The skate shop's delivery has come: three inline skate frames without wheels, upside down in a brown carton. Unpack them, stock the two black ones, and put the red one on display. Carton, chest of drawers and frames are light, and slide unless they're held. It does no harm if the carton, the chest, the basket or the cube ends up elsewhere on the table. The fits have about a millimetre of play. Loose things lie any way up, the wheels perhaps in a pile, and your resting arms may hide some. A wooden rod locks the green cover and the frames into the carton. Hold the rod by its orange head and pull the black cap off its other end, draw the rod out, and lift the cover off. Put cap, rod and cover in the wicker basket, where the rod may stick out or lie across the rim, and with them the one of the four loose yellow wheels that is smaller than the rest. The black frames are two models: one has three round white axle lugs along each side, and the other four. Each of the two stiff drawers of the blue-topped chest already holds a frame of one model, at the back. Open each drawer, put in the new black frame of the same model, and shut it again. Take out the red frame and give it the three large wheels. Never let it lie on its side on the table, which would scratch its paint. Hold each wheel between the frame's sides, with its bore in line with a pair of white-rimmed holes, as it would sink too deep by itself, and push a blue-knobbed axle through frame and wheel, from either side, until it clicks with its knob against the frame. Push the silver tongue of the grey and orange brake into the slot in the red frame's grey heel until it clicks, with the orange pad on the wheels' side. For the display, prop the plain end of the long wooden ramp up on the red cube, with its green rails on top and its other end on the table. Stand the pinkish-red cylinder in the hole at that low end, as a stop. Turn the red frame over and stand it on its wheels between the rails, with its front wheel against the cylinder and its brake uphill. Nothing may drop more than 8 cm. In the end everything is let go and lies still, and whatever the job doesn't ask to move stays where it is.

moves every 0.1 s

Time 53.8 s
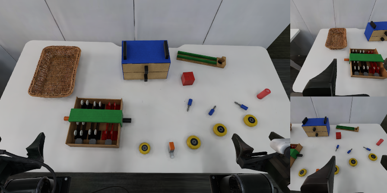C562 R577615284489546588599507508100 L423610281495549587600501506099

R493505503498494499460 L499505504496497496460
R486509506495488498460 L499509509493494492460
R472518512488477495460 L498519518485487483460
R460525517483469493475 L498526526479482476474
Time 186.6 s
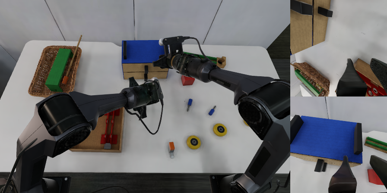C562 R528648376480566572597502525052 L491666336476591535543542420042

R500509464493480499500 L459491459492450476500
R500507470495483499500 L462499460492450475500
R500505474496484499500 L464506461493450475500
R500505473496484499500 L465515462493451475500
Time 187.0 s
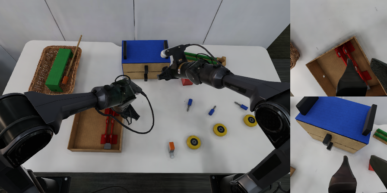C562 R528651363468573560589503545052 L476665322487598518587520456042

R500505472496484499500 L466520462493452476500
R501508462493480498500 L475518471495461480500
R503512452491475497500 L483514479496470484500
R503516439489469496500 L493507490498483490500
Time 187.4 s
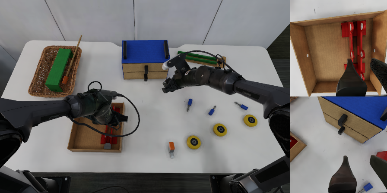C562 R529653352458578547579505562052 L466670312500599511600501493042

R503519431487465496500 L498503496499491495500
R503522426486463495500 L500501500500496498500
R503524424485462495500
R503525423485462496500
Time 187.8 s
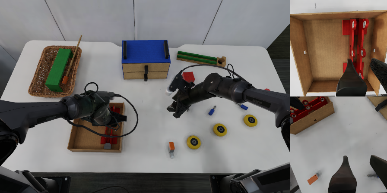C562 R530661324451586510543515589052 L466671311503599511600497499042

R504525423485462496500
R505525423485462496500
R505525424486462495500
R503521437488469496500
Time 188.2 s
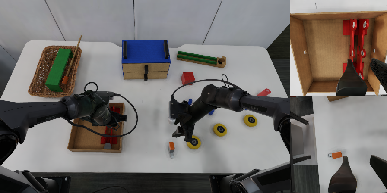C562 R533668299458588477505528596052 L466671311503599511600497500042

R503517451490476497500
R502511472493487498500
R501506486496494499500
R501504494497498500500
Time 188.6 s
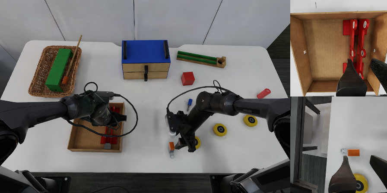C562 R533670290464587466491533594052 L466671311503599511600497500042

R501503496
R501503496
R501503496
R500503497
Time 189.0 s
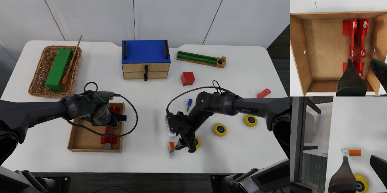C562 R534671290465587465490534593052 L466671311503599511600497500042

R500502498
hold
hold
hold
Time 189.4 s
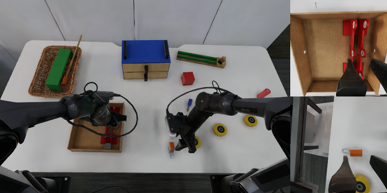C562 R534671289465586464490535593052 L466671311503599511600497500042

hold
hold
hold
R498505498 L500504501
R497510497 L501507501
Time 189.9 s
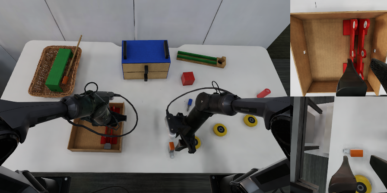C562 R534672288465586463490536593052 L466672311503599510600497500042

R495516496501501500500 L501511502
R493518497 L501513502
R493517497502501500500 L500513503
R494512499 L500509502
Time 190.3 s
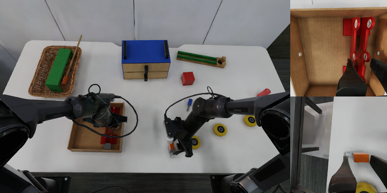C562 R532677286464586463491537593052 L466676311504599510600496501042

R496509501 L500508502
R497506501 L500508502
R497505501 L499509502
R497505501 L499509502
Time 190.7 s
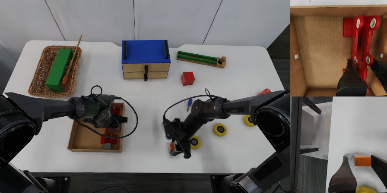C562 R531679286464586463492536593052 L466679311504599510600496501042

R498504501 L499506502
R499503501 L500505502
R499502501 L500506502
R499502502 L500504502
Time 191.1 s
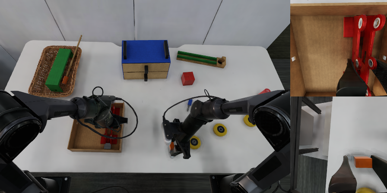C562 R531680285464586463492536593052 L466681312504599510600496501042

R499502502 L500502501
R499501502501500500460
R499501502501500500460
R499500501501500500464
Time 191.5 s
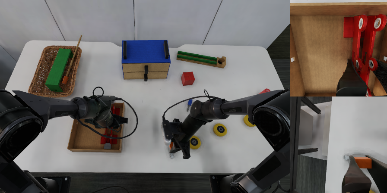C562 R531680286464586464492536593027 L466681312504599510600496501042

R500500501501500500474
R500500501501500500474
R500500501501500500474
L500500500500500500460
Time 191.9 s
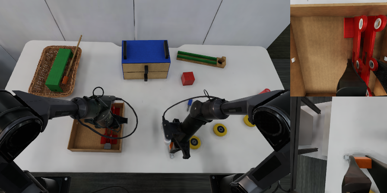C562 R531680286464586464491536593027 L466681312503599510600497501035

L500500500500500500460
L500500500500499500474
L500500500500499500474
L500500500500499500474
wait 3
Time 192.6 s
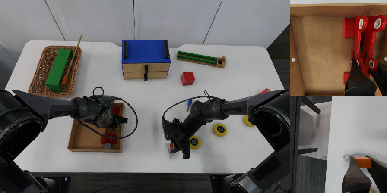C562 R531680286464586464491535593027 L466681312503599510600497501027

hold
R500494500 L500495500
R500489500 L500489500
R500481500 L499477500
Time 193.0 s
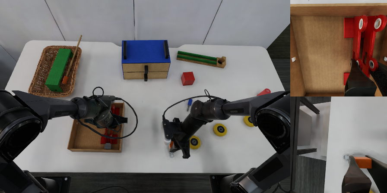C562 R531679287464587466492533594027 L466680312503599510600497502027

R500476498 L500465501
R498479504498507499490 L502457502
R496484512499514499490 L503453503
R492487528500529499490 L504456502
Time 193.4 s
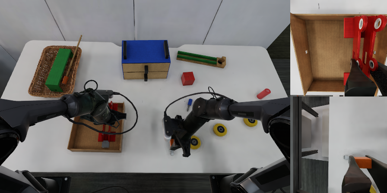C562 R530674288462587469501533594027 L465669312502599510600497503027

R490488541502541498490 L503461501
R488488552503551498490 L507474509500493498490
R487487557504555498490 L511484517499485497490
R487487555504553499490 L518491531497468495490
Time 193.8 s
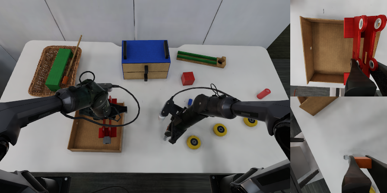C562 R527672303457590496551529581027 L467662315502600510599497514027

R488487553504550499490 L523496542496456493490
R490488546504543499490 L524498548495448493490
R491489542504539499490 L525499549494445493490
R492491537503535499490 L525499548494445493490
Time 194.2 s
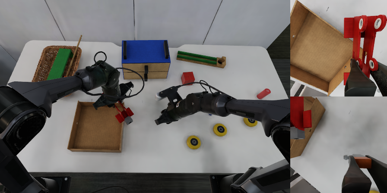C562 R523669318463591520584524548027 L474664330503600507575493566027

R493493534503532499490 L525498548494445492490
R494493533503532499490 L522506542495451493490
R494493533503532499490 L519515536495458494490
R494492536503535499490 L513521523496472496490
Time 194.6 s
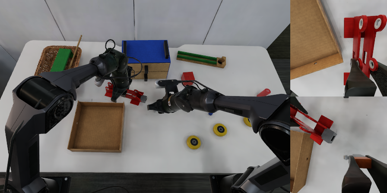C562 R521667328474590535596522516027 L480670343506600505529494596027

R495492538503538498490 L509522512498484497490
R497493534502534497490 L505511505499494498490
R500494529502529497490 L505500505501498497490
R502495518501517497490 L505493506502500497490
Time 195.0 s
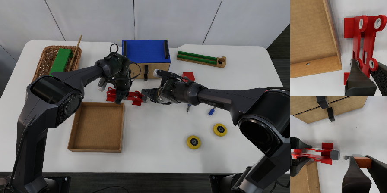C562 R518666338489589543596520483027 L480676343505600501519498598027

R504497509501509498490 L505491506502500497490
R504497505501504498490 L505490505502501497490
R503497504 L505491505502501498490
R503497504 L504492504
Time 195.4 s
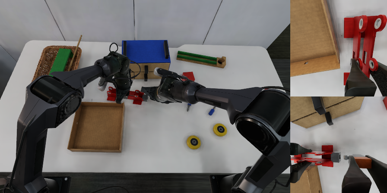C562 R518666339491589544596520479027 L481676344506600502518497598027

R503497504 L503493503
R502498503 L502495501
R502499502 L501496501
L501497500
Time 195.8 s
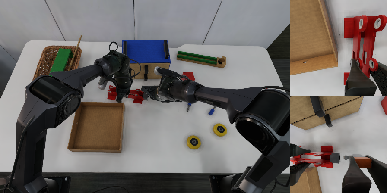C562 R519665339493589545596519478027 L481674345507600503519495598027

hold
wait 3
R498500500
R496501500499500499490
R494501500
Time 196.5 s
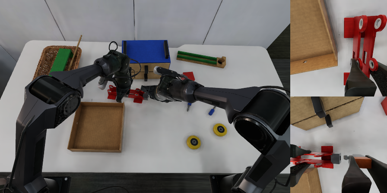C562 R518665340494589545596518478027 L482674345507600504519495598027

R494502499
R494502498
R494501499
R494501500
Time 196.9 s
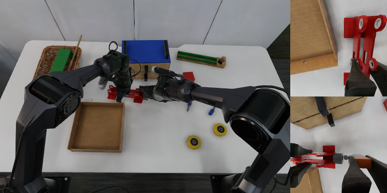C562 R517666340494589545596517478027 L482674345507600504519495598027

R493501500
R495501499
R496501498
R497500498
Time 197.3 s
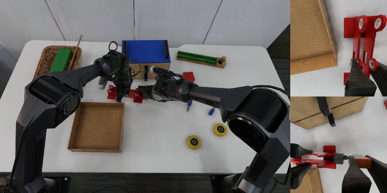C562 R516666340495589545596516478027 L481674345507600504519495598027

R497500498
R497500499
R498500499
hold
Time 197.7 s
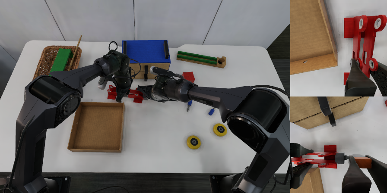C562 R516666340495589544596517478027 L481674345507600504519495598027

hold
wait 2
R498500500
R496501500
R492501502
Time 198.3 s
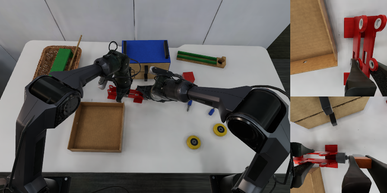C562 R514666340494589544596517478027 L481674345507600504519495598027

R489502502500500501490
R487502503 L501500500
R485502503 L502500499
R484502503 L504500499
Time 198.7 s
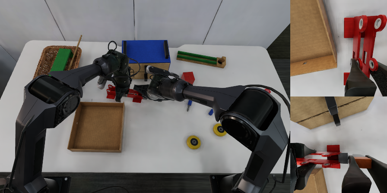C562 R512666341495590544596516477027 L480674346506600504519495598027

R483502502 L506500498
R485502501 L508499497
R487501501501499503490 L509499496
R488501500501498503490 L510499496
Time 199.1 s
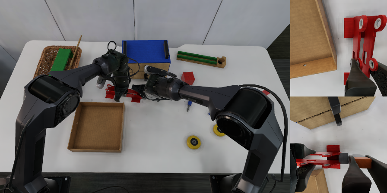C562 R511667341497590544596515476027 L479674346505600504519495598027

R489501500501498503490 L511498496
R492500500501498503490 L510499496
R495500499501498503490 L509499497
R497500499501498503490 L507499497
R499499498501498503490 L506499498
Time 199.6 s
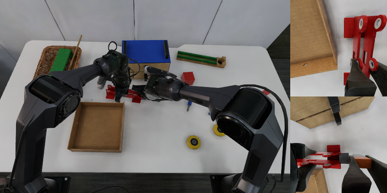C562 R511667341497590543596515476027 L480675346505600504519496598027

R502498499501498503490 L504498499
R501498500501499503490 L504498499
R500498501 L503498500
R499498501 L502498500
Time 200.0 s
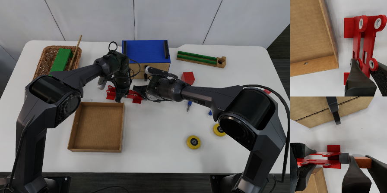C562 R512667340496590543596516476027 L480675345506600503519496598027

R499498501 L502498501
R499498501 L501498501
R498498501 L501498501
R498498502
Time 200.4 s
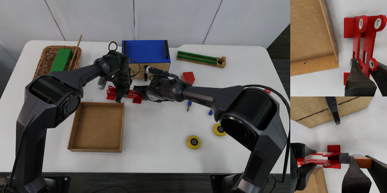C562 R512667340495590543596517477027 L480675345506600503519496598027

R498498501
R498499501
R498499501
R498499501
R498499501
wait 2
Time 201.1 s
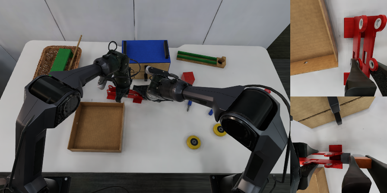C562 R511667341493589544596519477027 L481674345507600503519496598027

hold
R503501499 L498502500
R503500499 L498501500
R504500499 L497502500
R506500499 L496502500
R508500498 L495502501
R509500498 L494502501
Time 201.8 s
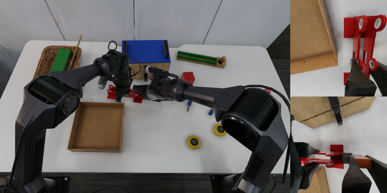C562 R511666341492589544596519478027 L481674345507600504519495598027

R509501498 L494503500
R508502498 L493504500
R508502498 L493505500
R508502498 L493505500
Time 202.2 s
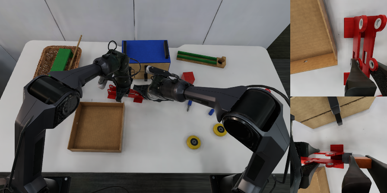C562 R511666341492589545595520478027 L482673345508600504520495598027

R508502498 L492505500
R507502499 L493504500
R506501499 L493503501
R505501499 L494503501
R504501499 L495503500
R504501499 L495503500
R503501499 L495502500
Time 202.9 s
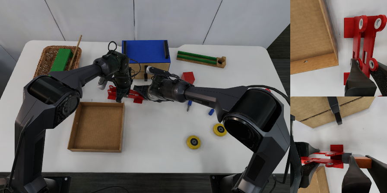C562 R511666340492589544595520478027 L482674345508600503520495598027

R503501499 L496502501
R503501500 L496501501
R503501500 L496501501
R502500500 L497501501
R502501500 L497501501
R502500500 L497501502
R502500500 L497501502
R502500500 L497501502
R502500500 L498501502
R502500500 L498501502
R502500500 L498501501
L498501501
L498501501
L498501501
L498501501
L498501501
L498500501
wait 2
R500501500 L499500501
R498501500 L500500500
R495502501 L502500500
R492502501 L503500499
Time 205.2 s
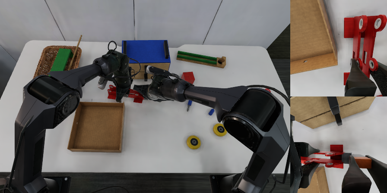C562 R511666341493589545596519478027 L482674345508600504519494598027

R489503501 L504500498
R487504500 L506501497
R485504500 L508500496
R486503500 L508500495
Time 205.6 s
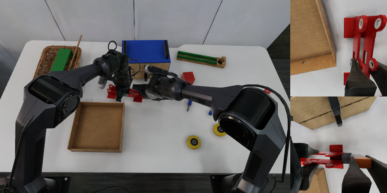C562 R511666342495590544596517477027 L481674346507600505519494598027

R487503499 L508499494
R487502499500499503490 L509499493
R487502499501499503490 L509499493
R488502499501498503490 L509499493
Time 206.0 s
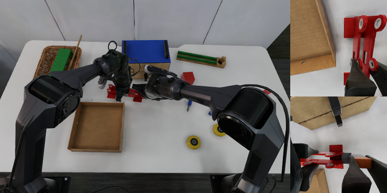C562 R511666342496590544596516476027 L481674346507600505518494598027

R488502499501499503490 L509499494
R488502499501498503490 L508499494
R489501500501499503490 L508498495
R491499501501499503490 L507497497
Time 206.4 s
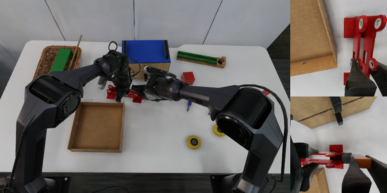C562 R510667341496590544596516477027 L481675346506600504518495598027

R493499501 L507497498
R493499501 L507497498
R493499501 L507497498
R494499501 L506497498
R494499501 L506498498
R494499501 L506498498
R495499501 L506498498
R495498501 L506497499
R495498501 L505497498
R496498501 L505498499
R496499501 L505498499
R496499501 L505498499
R496499501 L504498499
R496499501 L504498499
R496499501 L504498499
R496499501 L504498499
R496499501 L504498499
R496499501 L504498499
R496499501 L504498499
R496499501 L504498499
R496499501 L504498499
R498498501501499501514 L503498499
R500498500501499501507 L502498499
R503498499 L501499500
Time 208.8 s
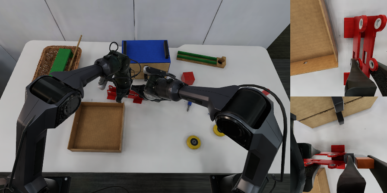C562 R509668341495590544596517477036 L481675345506600503519496598027

R507498498 L498499501
R507498499 L498499501
R507497500 L498499502
R506497500500500500504 L497499502
